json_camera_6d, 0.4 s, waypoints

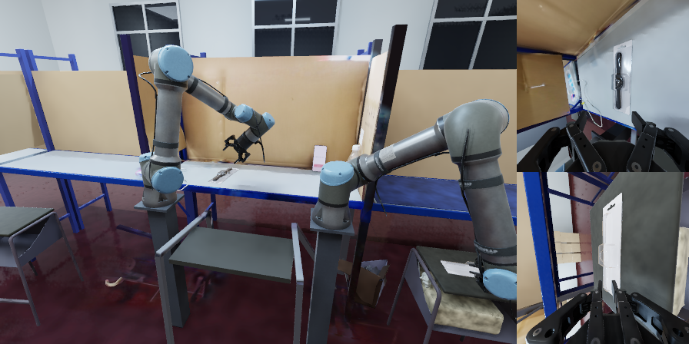R 820 370 931, 21 20 96, -13 98 -18, 21. L -159 -84 1335, -67 55 50, 65 76 2, 87. Camera 731, 0 -93 -36
{"right": {"position": [0.820, 0.370, 0.931], "rotation": [0.969, 0.092, -0.229, -0.134, 0.975, -0.175], "gripper": 0.021}, "left": {"position": [-0.159, -0.084, 1.335], "rotation": [0.363, -0.338, 0.868, 0.649, 0.760, 0.025], "gripper": 0.087}}

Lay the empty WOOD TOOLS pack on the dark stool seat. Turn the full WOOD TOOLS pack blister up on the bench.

{"right": {"position": [0.820, 0.291, 0.899], "rotation": [0.969, 0.090, -0.230, -0.169, 0.921, -0.350], "gripper": 0.084}, "left": {"position": [-0.159, -0.084, 1.335], "rotation": [0.364, -0.338, 0.868, 0.649, 0.761, 0.024], "gripper": 0.087}}
